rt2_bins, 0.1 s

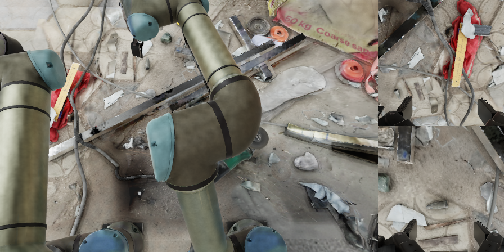R 686 151 147, 0 4 -100, -99 17 0, 79. L 499 405 327, 34 -7 -94, 21 98 0, 88. Camera 82 -3 974, 33 -2 -94, -2 -100 1

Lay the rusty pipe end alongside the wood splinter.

0 126 127 138 139 126 123 1 128 128 128 128 128 128 1
